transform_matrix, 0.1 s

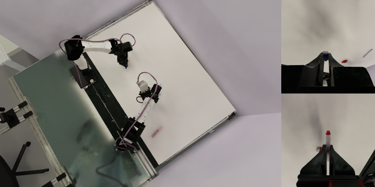R 260 -131 63, -10 38 -92, -99 4 13, 8. L 283 174 66, 19 -12 -97, 81 -55 23, 13. Camera 129 -266 1318, 10 15 -98, 84 -55 0
right matrix: -0.088 -0.991 -0.100 0.260 -0.926 0.044 0.376 -0.131 -0.368 0.126 -0.921 0.063; gripper: 0.008
left matrix: 0.559 0.807 0.190 0.283 0.829 -0.545 -0.124 0.174 0.004 0.227 -0.974 0.066; gripper: 0.013

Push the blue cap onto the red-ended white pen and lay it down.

right matrix: -0.278 -0.947 -0.158 0.269 -0.877 0.183 0.444 -0.097 -0.392 0.262 -0.882 0.083; gripper: 0.000
left matrix: 0.551 0.758 0.348 0.307 0.834 -0.503 -0.226 0.154 0.004 0.415 -0.910 0.081; gripper: 0.000
